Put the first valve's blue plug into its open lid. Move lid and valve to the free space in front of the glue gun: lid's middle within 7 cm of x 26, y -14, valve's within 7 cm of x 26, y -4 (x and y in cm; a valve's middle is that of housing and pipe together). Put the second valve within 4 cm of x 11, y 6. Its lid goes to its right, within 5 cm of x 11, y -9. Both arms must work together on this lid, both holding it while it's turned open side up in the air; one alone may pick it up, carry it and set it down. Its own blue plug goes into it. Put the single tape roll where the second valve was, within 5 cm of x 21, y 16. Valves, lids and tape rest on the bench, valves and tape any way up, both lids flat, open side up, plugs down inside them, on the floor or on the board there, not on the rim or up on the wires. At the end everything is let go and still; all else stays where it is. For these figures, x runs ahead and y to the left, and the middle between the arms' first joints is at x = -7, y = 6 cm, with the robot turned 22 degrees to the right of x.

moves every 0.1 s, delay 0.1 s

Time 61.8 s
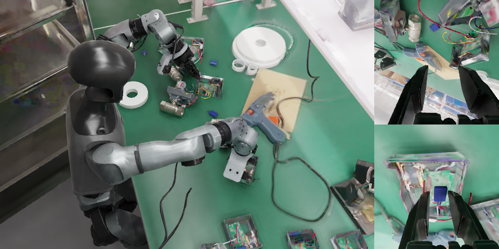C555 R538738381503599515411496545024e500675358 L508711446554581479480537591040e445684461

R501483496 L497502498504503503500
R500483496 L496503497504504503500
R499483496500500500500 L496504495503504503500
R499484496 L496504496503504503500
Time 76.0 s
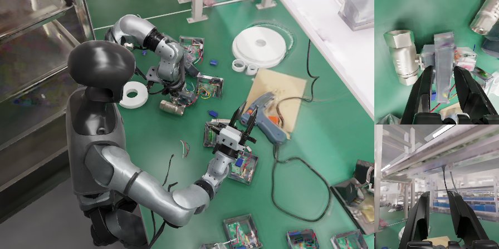C555 R539675388544442568586505449024e494690327 L492730445515593534540463584024e459669453

L500500498498500501480
L500500499499500500480
L500500498499500500480
L500501497
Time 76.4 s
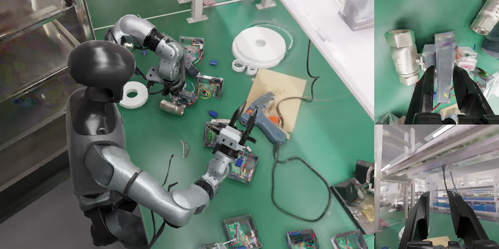C555 R539675388544442568586505449024e494690327 L492730445514593533539464585022e459668453

L500501497
L500501498
L500500498
L500500498
L499501498
L500501498
L500500497
L500501497
L499501498
L500500498
L500501498
L500501498
L500494498
L500488498
L500483498
L502481499
L501480499
L501485499
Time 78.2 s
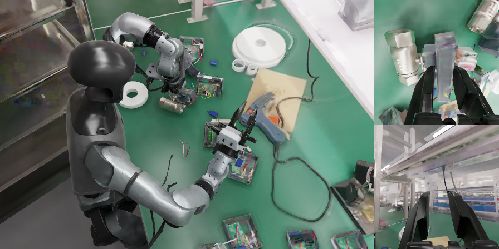C555 R539675388544442568586505449024e494690327 L492726444513594532540465585022e458666453

L501485499
L501483499
L502479498
L501480498
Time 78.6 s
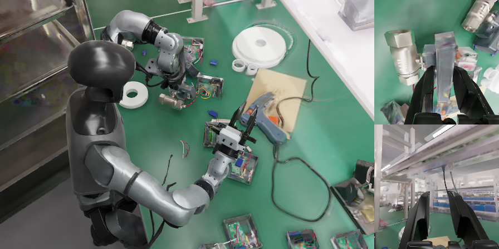C555 R539675388544442568586505449024e494690327 L492721444513594533540465585022e457663452

L501481498
L501481498
L501486498
L500488495500498499490
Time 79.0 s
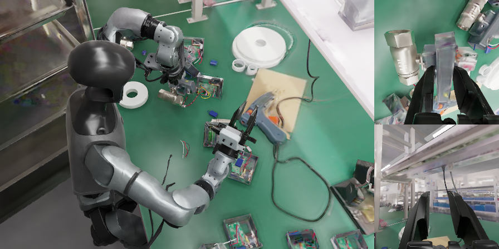C555 R539675388544442568586505449024e494690327 L492715444513594532540465585022e456660450

L498488491500497499490
L497486487499496499490
L495487486499496500490e496481487
L495488487499497500490e496482486
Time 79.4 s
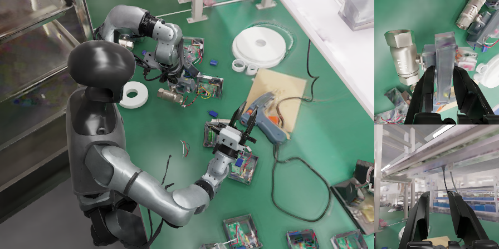C555 R539675388544442568586505449024e494690327 L491711442513593533537464586022e456656448

L495488487499497500490
L495492491499497500490
L495495488499497500490
L495497486500496500490
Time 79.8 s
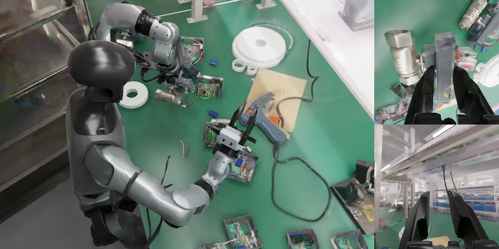C555 R539675388544442568586505449024e494690327 L489708438512594533534465587022e454651444

L494498483500496500490
L494498483499495499490
L494498484499495499490
L494498484499495499490e501499497
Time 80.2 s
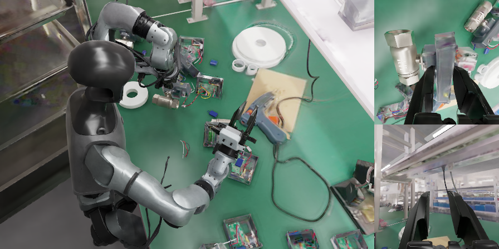C555 R539675388544442568586505449024e494690327 L487707433510594533531465589022e454648441

L494498483500495500490e502500498
L495498484499496500490
L495498484500496499490
L495499485499496499490
